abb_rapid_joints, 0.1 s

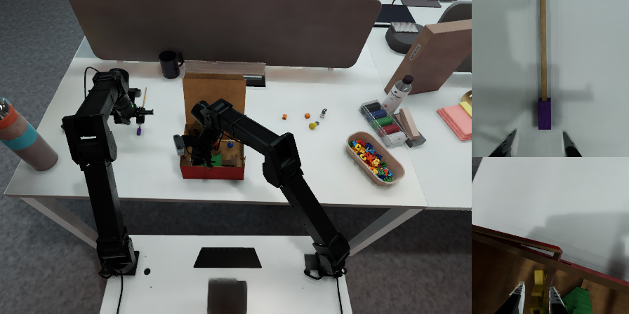R joints 43 147 134 -68 -32 -61, 323 125 42, -28 49 -83, 94 32 -14, 19. L joints 7 128 112 -61 1 4, 480 353 55, 20 1 -98, 5 -100 0, 31. Camera -182 -1 871, 54 -2 -84, 0 -100 3
T_ROB_R: MoveAbsJ [43.5,146.9,133.7,-68.1,-31.5,-61.0], vmax, fine, tool0;
T_ROB_R: g_MoveTo 18.9;
T_ROB_L: MoveAbsJ [6.8,127.7,112.0,-61.1,1.4,4.1], vmax, fine, tool0;
T_ROB_L: g_MoveTo 30.8;

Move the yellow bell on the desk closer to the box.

T_ROB_R: MoveAbsJ [43.3,146.6,133.9,-68.7,-31.9,-61.2], vmax, fine, tool0;
T_ROB_R: g_MoveTo 18.7;
T_ROB_L: g_MoveTo 30.3;
